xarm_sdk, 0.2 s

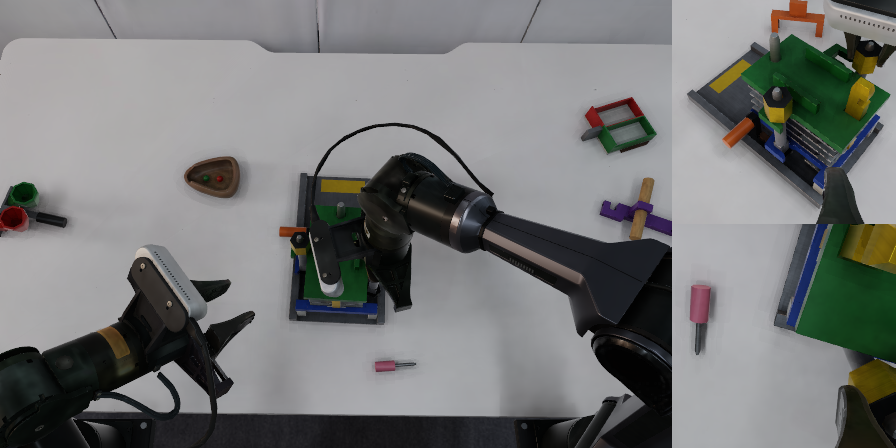R 233 -62 146, -2 0 -100, 97 23 -2, 25. L 152 118 254, 50 -64 -59, -78 -63 2, 40. Camera -1 1 858, 38 0 -92, -1 -100 0
right.set_servo_cartesian([232.6, -61.5, 145.7, -178.8, -0.3, 103.2])
right.set_gripper_position(213)
left.set_servo_cartesian([152.4, 118.0, 254.2, 178.0, -53.9, -49.4])
left.set_gripper_position(343)

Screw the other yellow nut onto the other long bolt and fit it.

right.set_servo_cartesian([232.1, -70.1, 146.8, -179.2, 0.2, 107.4])
right.set_gripper_position(0)
left.set_servo_cartesian([152.7, 118.2, 254.1, 178.1, -53.9, -49.3])
left.set_gripper_position(347)
